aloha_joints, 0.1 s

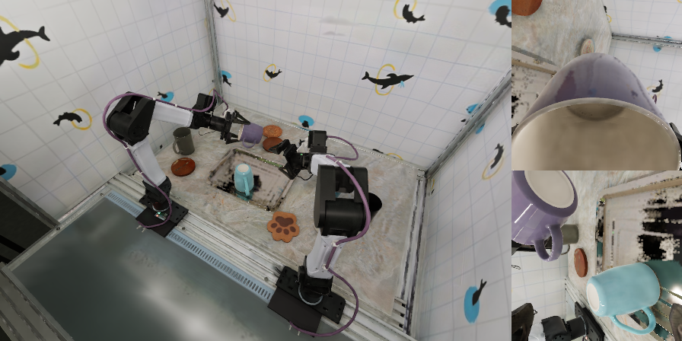R joints 25 96 60 -9 -48 48, 325 -16 161, 13 87 -48, 4 -49 -87, 94. L joints -1 90 49 6 55 -63, 384 165 181, 47 -82 -32, 20 -26 94, 85. Camera -249 -264 783, 58 34 -74, 51 -86 0
[-0.024, 1.569, 0.853, 0.111, 0.955, -1.102, 0.89, 0.443, 1.678, 1.046, -0.149, -0.830, 0.837, 0.98]

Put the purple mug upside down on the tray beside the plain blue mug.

[-0.155, 1.739, 0.923, 0.614, 1.229, -1.450, 0.72, 0.289, 1.728, 0.973, 0.447, -1.192, 1.130, 0.98]
